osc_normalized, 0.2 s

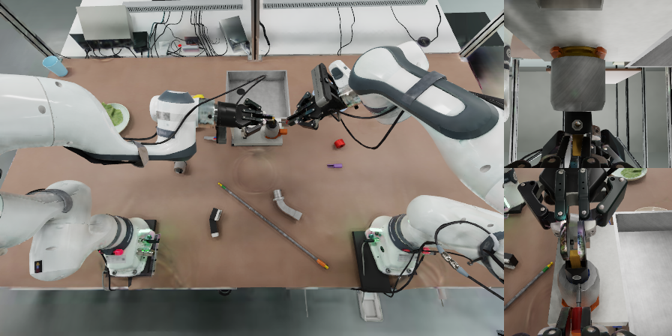R 341 -110 332, -1 69 -72, 100 2 0, 11. L 338 -34 347, 2 -98 -21, 100 2 0, 9. Camera -54 20 937, 35 1 -94, -1 -100 -1

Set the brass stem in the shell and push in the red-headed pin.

[-0.002, 0.000, 0.001, 0.000, 0.000, 0.000, 0.99, 0.000, 0.000, 0.000, 0.000, 0.000, 0.000, 0.99]
